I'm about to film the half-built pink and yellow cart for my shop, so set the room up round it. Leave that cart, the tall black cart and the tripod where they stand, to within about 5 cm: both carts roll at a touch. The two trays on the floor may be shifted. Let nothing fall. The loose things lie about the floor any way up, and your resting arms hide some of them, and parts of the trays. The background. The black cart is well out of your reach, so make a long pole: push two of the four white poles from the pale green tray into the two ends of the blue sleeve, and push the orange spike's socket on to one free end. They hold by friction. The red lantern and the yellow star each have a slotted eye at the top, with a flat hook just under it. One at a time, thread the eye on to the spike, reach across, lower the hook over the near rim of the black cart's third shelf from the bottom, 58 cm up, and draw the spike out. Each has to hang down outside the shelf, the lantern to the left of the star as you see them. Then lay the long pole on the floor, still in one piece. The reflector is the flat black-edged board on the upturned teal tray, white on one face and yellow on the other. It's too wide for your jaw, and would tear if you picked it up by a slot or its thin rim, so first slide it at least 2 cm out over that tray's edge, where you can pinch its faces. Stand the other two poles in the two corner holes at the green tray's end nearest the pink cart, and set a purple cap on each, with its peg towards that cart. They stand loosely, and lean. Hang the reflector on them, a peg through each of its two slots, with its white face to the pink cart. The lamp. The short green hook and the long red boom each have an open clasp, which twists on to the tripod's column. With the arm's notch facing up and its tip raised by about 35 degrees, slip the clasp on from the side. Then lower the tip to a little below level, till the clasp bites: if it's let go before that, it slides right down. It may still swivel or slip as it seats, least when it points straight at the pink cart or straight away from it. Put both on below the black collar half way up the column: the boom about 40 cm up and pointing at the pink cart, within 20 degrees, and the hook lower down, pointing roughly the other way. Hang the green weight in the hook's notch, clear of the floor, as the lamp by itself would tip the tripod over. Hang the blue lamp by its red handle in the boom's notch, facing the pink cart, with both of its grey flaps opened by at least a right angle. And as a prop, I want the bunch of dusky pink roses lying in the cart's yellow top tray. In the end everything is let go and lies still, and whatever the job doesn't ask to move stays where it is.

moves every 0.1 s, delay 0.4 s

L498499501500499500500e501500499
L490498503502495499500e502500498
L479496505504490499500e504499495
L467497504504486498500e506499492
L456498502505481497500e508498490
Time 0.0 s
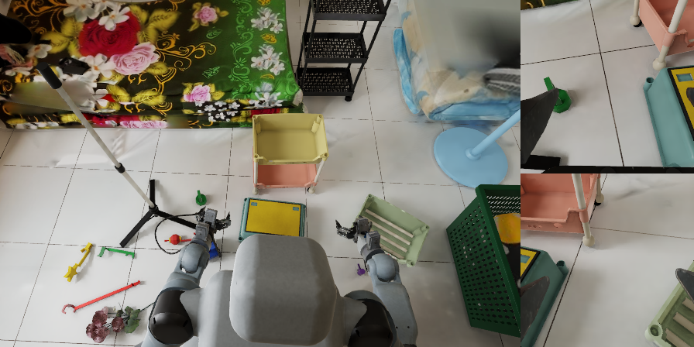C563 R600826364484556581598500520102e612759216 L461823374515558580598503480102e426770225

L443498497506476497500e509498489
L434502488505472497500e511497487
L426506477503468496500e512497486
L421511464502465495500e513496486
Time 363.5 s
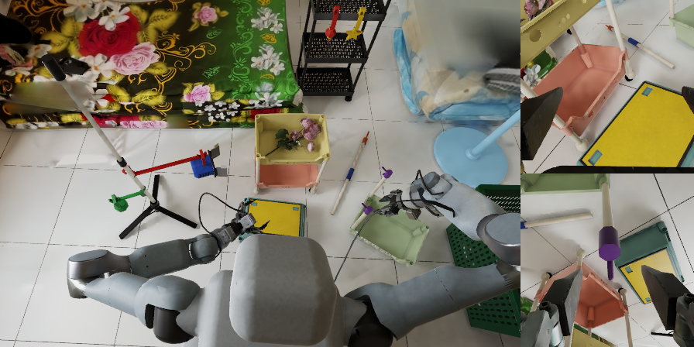C563 R618787363472594519446500416052e633652285 L512808368568544558550531419096e385738291

L508526511491510513500
L508526511491510513500
L507526512491509513500
L507527511492509513500
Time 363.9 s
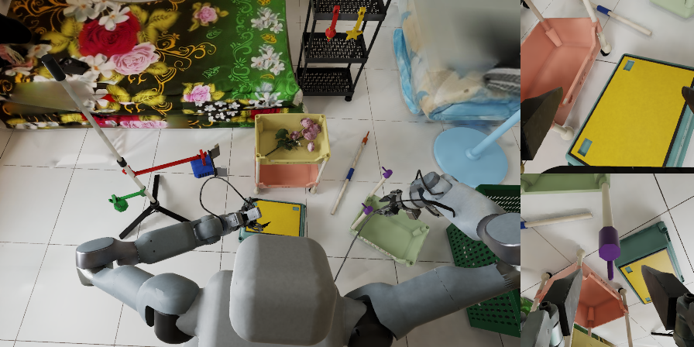C563 R618787363472594519446500416052e633652285 L516820371566565539529526408096e392739302

L507527511492510514500e533493543
L506528511491510514500e538490545
L505527513491510514500
L504528513491510514500
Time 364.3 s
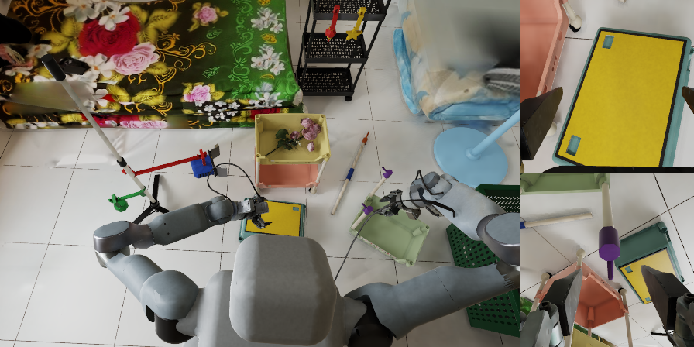C563 R618787363472594519446500416052e633652285 L520829374558578522513518402096e401740314

L504530514492509514500
L503529515493508513500
L500522512495505509500
L497517512498502505500e525495512
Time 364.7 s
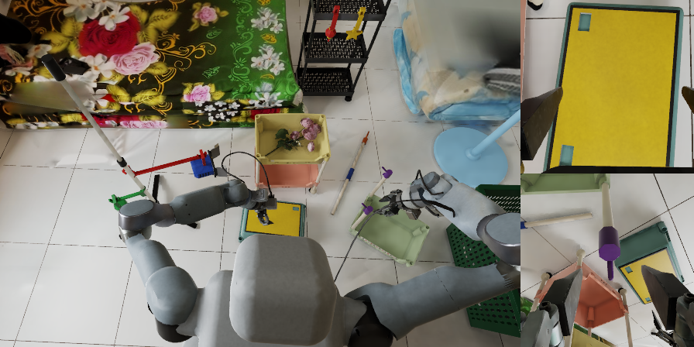C563 R618787363472594519446500416052e633652285 L525841376542591500493503400096e419738331

L496516511e517497508
L498515509500501502500
L499512507
L499510505499500502500
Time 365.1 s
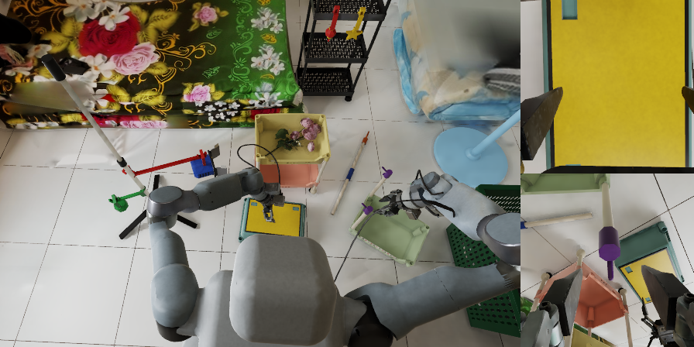C563 R618787363472594519446500416052e633652285 L526848379533594491486496401096e432737338

L498509503
L500508503
L499509503
L499509503499501501500
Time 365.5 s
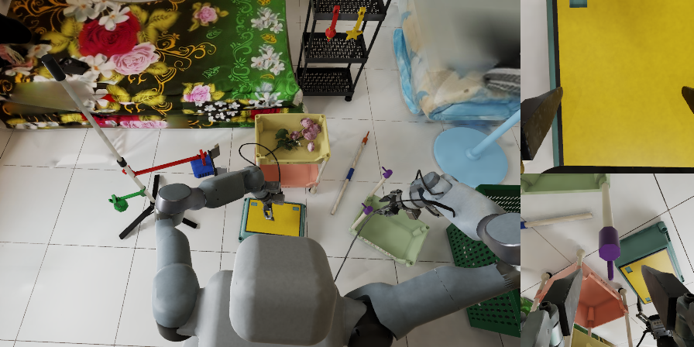C563 R618787363472594519446500416052e633652285 L526853382531594491486495401096e438737340

L499506501
L499503501
L499502500
hold
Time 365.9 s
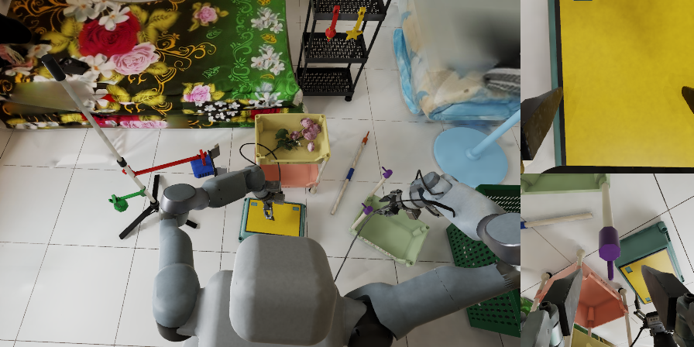C563 R618787363472594519446500416052e633652285 L526856383531595490485494401096e441738340

hold
L499501499
hold
hold
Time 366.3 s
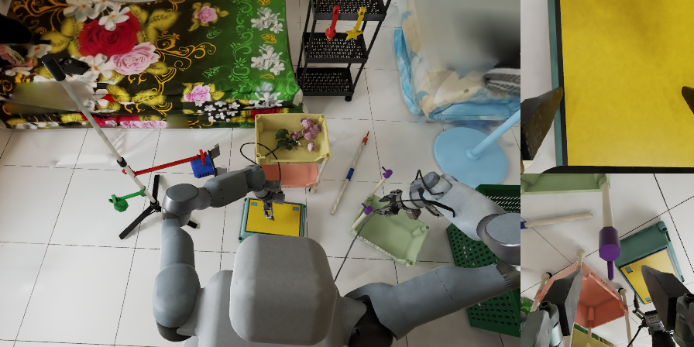C563 R618787363472594519446500416052e633652285 L526856384530595490485494401096e442739340

hold
L500503499
L500505498
L501506498
L501506498
L501505500
L500505500
L500505501
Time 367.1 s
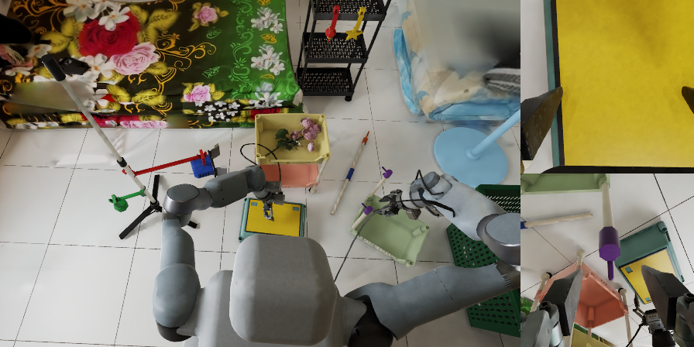C563 R618787363472594519446500416052e633652285 L526858383530595489485493401096e442739340

L500505501
L500505501
L499505501
L500500500
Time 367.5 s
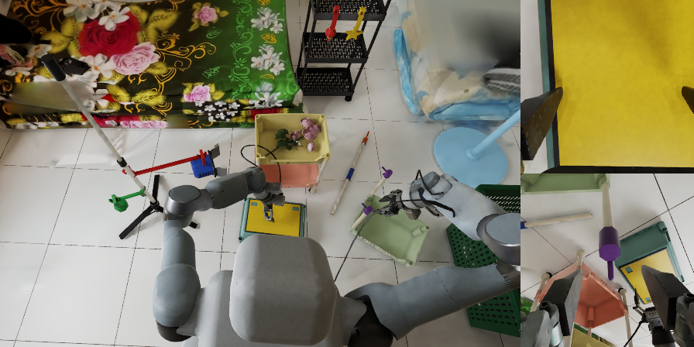C563 R618787363472594519446500416052e633652285 L527859383530595489485493401096e443740340

L500500500
hold
hold
L500499505
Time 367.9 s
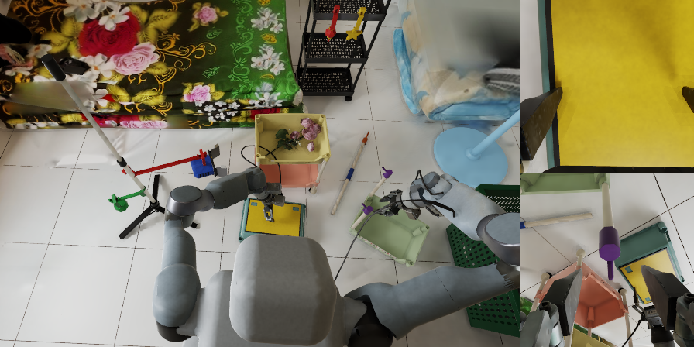C563 R618787363472594519446500416052e633652285 L527860383531595489485494401097e444741340

L501497510
L501499513
L501501514
L499503508
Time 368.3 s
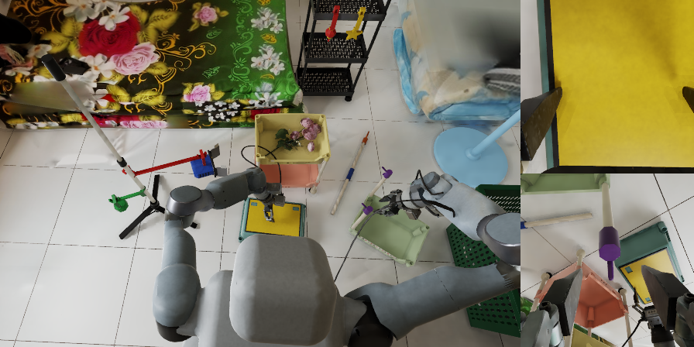C563 R618787363472594519446500416052e633652285 L527860383530595489485494401097e445741340

L498504503
L498503495
L499502490
L499500483
